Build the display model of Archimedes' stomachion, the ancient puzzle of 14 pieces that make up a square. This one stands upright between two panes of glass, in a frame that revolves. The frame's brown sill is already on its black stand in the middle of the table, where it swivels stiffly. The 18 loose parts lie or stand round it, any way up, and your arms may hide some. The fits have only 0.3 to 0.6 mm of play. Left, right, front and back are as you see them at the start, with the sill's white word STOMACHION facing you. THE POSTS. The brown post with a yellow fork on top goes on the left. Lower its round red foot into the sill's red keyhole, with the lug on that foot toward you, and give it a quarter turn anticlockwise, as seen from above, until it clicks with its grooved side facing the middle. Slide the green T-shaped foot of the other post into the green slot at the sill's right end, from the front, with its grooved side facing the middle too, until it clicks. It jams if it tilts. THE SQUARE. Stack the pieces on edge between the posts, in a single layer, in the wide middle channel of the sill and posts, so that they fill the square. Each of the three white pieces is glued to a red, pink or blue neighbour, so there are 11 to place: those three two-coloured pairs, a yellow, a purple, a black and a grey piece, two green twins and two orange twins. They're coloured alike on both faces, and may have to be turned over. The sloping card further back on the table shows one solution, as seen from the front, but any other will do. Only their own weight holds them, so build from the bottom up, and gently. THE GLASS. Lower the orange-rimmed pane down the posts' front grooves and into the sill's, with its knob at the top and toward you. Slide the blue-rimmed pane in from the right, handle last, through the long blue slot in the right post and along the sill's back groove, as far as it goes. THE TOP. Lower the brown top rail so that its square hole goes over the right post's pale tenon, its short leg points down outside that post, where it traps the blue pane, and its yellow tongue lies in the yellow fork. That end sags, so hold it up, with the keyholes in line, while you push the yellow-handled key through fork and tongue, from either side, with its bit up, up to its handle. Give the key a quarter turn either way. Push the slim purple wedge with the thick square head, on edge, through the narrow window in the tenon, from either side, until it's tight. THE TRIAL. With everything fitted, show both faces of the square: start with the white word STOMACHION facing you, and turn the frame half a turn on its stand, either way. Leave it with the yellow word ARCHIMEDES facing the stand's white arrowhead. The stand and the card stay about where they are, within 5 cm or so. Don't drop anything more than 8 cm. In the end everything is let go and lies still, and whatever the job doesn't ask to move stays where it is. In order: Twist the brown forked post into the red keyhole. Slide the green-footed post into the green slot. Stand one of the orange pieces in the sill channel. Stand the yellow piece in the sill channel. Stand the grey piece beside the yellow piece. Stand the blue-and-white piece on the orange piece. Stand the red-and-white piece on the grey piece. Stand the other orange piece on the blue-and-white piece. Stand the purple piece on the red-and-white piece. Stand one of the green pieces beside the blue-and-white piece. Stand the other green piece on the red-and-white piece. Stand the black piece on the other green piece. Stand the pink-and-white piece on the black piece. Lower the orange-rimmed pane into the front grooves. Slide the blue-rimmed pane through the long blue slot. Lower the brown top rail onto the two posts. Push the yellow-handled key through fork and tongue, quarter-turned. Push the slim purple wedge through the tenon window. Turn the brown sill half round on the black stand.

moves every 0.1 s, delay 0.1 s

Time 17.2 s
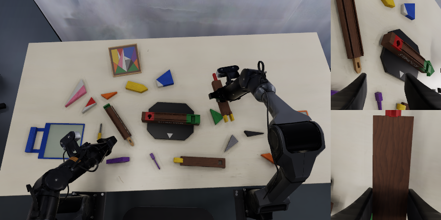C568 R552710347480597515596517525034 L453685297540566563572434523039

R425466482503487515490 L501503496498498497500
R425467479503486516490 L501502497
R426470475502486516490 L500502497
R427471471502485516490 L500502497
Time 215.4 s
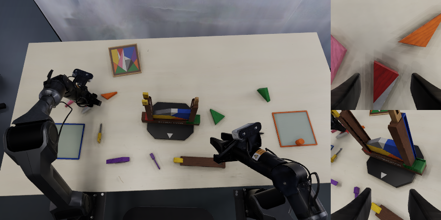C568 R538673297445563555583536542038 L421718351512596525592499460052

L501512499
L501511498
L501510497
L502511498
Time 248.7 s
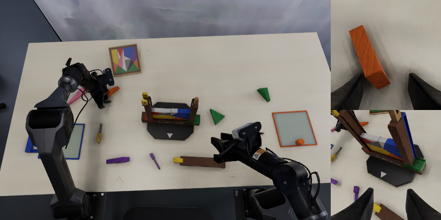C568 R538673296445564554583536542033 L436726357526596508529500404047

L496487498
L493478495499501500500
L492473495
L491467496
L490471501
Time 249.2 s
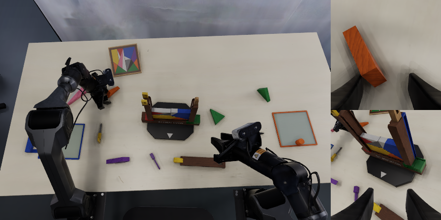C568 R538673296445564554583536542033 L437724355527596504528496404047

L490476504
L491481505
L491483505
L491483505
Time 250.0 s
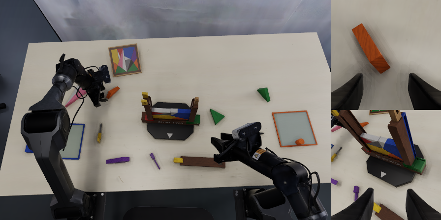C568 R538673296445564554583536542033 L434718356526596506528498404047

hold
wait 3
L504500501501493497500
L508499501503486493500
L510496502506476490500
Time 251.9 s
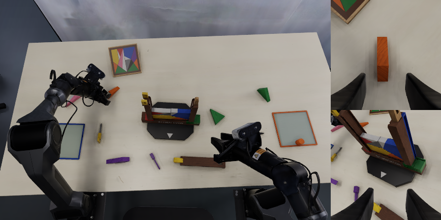C568 R538673296445564554583536542033 L437714356533588534575498434041

hold
hold
hold
hold
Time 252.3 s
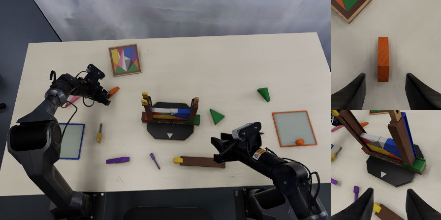C568 R538673296445564554583536542033 L437714357533588535576498435041

L503508503
L506515507501499500500
L506514506
L507519506
L509520505
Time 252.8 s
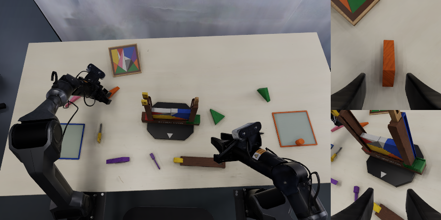C568 R538673296445564554583536542033 L437716359532587538577500437041

L510520506
L509517506
L507511506
L506509506
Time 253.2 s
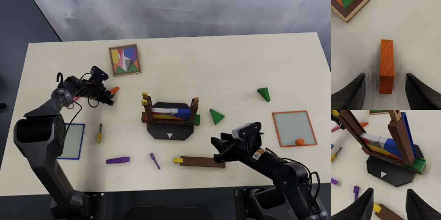C568 R538673296445564554583536542033 L438721359532588536577498437041

L506509507
L507510507
L507510506
L507509506
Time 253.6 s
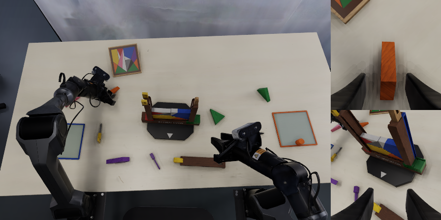C568 R538673296445564554583536542033 L439723361532587537577499437041

L506506505
L505504504
L505503503501502501460
L504503503501502501460
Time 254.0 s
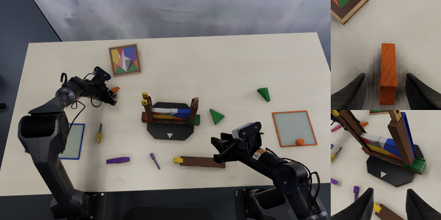C568 R538673296445564554583536542033 L439725361532587537577499437034

L504503503500502500474
L504503502500501500486
L504503501500501500486
L503503499499501500486
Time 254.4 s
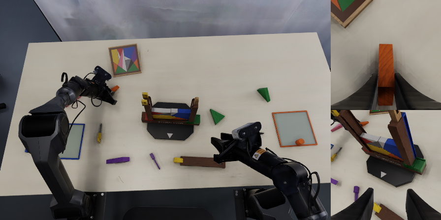C568 R538673296445564554583536542033 L440725362531587538577500436015

L502503499
L502503499
L501502498
L501502498
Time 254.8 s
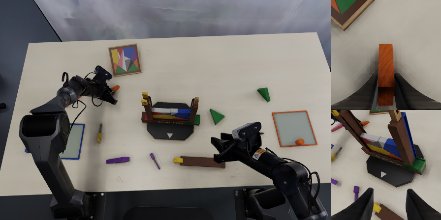C568 R538673296445564554583536542033 L440725363531587538577500436015

L501502498
L500502498
L500502499
L500502499
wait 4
L501494500
L502486500500499499490
L506479500501501499490
L511472501502503499490
L518460501505506499490
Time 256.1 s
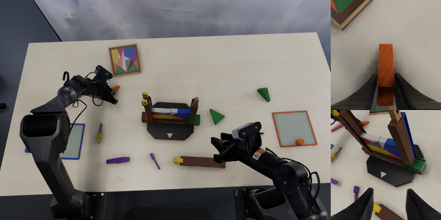C568 R538673296445564554583536542033 L441724362531588536577499436015

L522450504507506498490
L529440503509508498490
L534435500509509498490
L538430495510510498490
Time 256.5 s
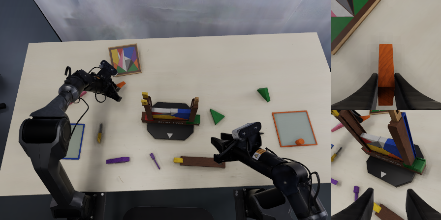C568 R538673296445564554583536542033 L449713362535586537571501430015

L539428491510511498490
L538428486510511498490
L537428483510511499490
L535429478510511499490
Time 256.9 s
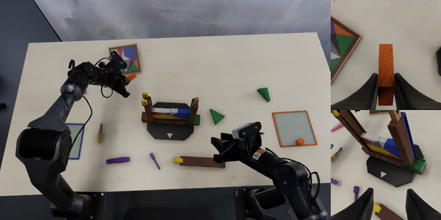C568 R538673296445564554583536542033 L463694360541582539562506421015

L534429475510511499490
L532430470510511498490
L531432466509511498490
L530435460509511498490
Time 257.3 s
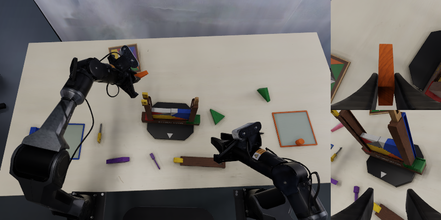C568 R538673296445564554583536542033 L475675352547579539550512414015

L530438456509512499490
L526448457507512499490
L522457460506511499490
L519464462505510500490
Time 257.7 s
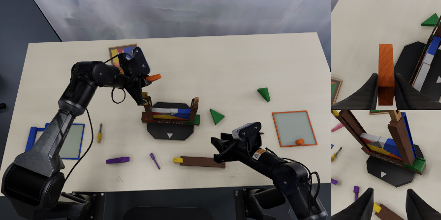C568 R538673296445564554583536542033 L486660339552577536537517409015

L511473473504507499490
L513483473502508500490
L517492470500510501490
L522497465500513502490
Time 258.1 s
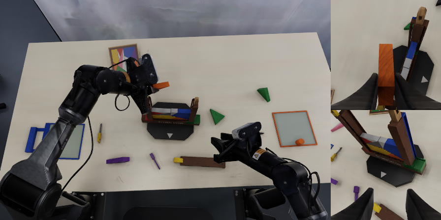C568 R538673296445564554583536542033 L492656330555578531528518406015

L520508468498513502490
L517519475496512503490
L515528479495511504490
L510522486496507503490
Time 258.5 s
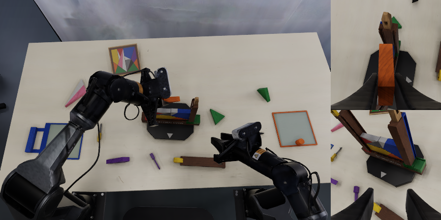C568 R538673296445564554583536542033 L500661321555581520514515402015

L510524487495507502490
L511526488495507502490
L513532487494508502490
L511524490495506501490
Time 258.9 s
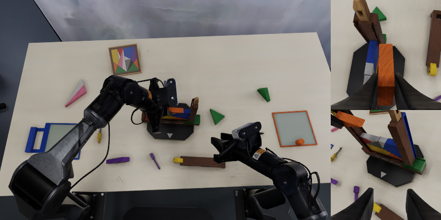C568 R538673296445564554583536542033 L503672317551586509505508400015

L511525496496506500490
L511527501496506500490
L512530503496507501490
L509523515498504500490
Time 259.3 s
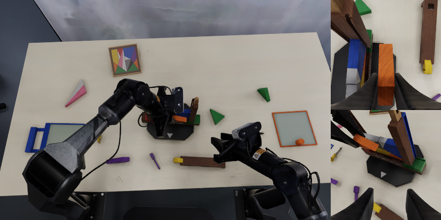C568 R538673296445564554583536542033 L506683315547588498497500400015

L508511524
L507500528502500496490
L504494525503499495490
L502492522502499496490
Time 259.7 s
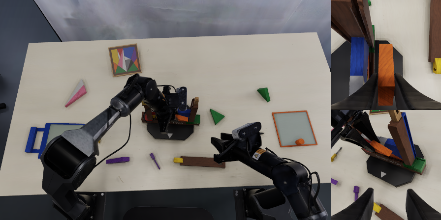C568 R538673296445564554583536542033 L508691320545589494493497400015

L501492519502499496490
L501491517501499496490
L500491514501500497490
L501491512501500497490
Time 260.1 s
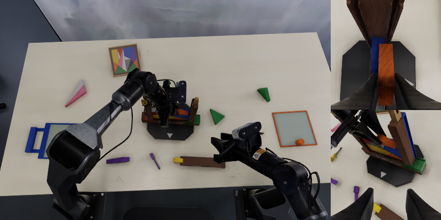C568 R538673296445564554583536542033 L509692326546588496494499400015

L500490509501500497490
L502491506501500497490
L504492504501500497490
L506493502501499497490
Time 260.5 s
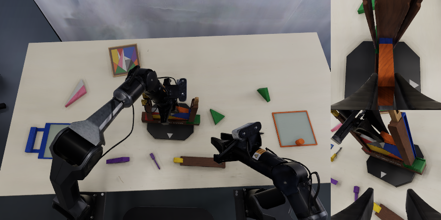C568 R538673296445564554583536542033 L509693328547588496494499400015

L505492501501499497490
L504491501501500497490
L503491501
L503491501
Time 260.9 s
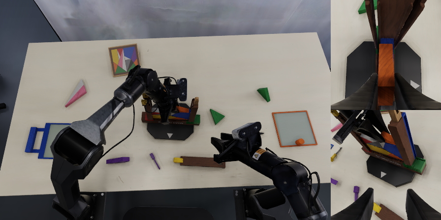C568 R538673296445564554583536542033 L509693328547588496494499400015

L502491501
L502491501501499497490
L502492501
L502493500
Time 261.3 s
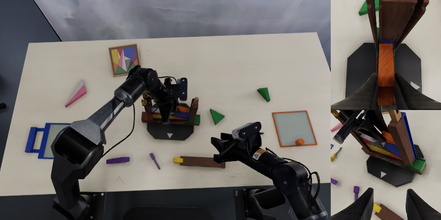C568 R538673296445564554583536542033 L510693328547588496494498400015

L500494500
L500495500
L500496500
L499498500
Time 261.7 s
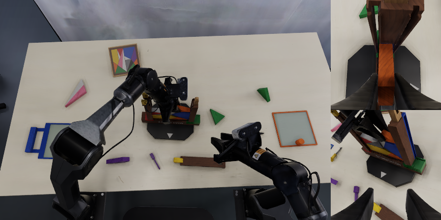C568 R538673296445564554583536542033 L510692328549587496494499400015

hold
hold
hold
hold
L500501501
hold
L499500501501500501490
hold
L499500500
L499500500
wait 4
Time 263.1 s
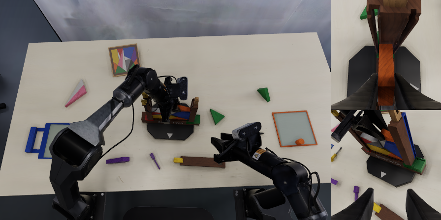C568 R538673296445564554583536542033 L510691328549587497494499400015

hold
hold
hold
hold
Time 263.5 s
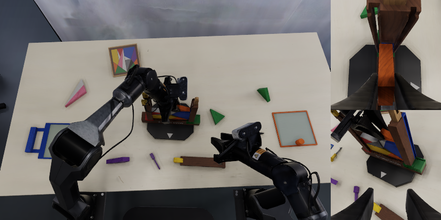C568 R538673296445564554583536542033 L510691328548588497494500400015

hold
L502502500
L503503500500500501490
L503505500
L502506500
L502508501
L501510501
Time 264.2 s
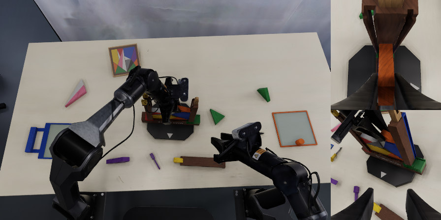C568 R538673296445564554583536542033 L511691328548588497493501400015

L501509501
L501508501
L501506501
L501506501
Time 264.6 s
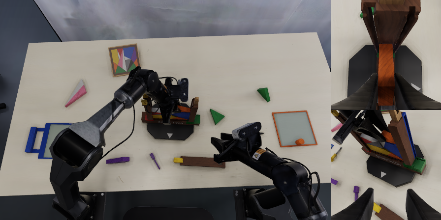C568 R538673296445564554583536542033 L511692328548588498494501400015

L501506501
L501506501
L501505500
L501502500
hold
